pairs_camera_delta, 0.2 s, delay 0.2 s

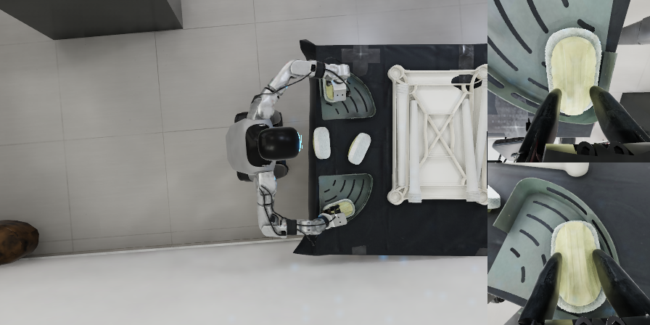R 401 211 1927, 70 -28 65, 33 94 5, 39. L 377 -329 1911, 1 7 100, -100 9 1, 39. Camera 1987, -4 2 -100

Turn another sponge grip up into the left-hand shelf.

R: position x=-20 y=+3 z=-43 rotation rx=-0.8 ry=+0.3 rz=+1.5 grip=+16 | L: position x=-5 y=+11 z=-41 rotation rx=-1.8 ry=+1.4 rz=+0.6 grip=+18
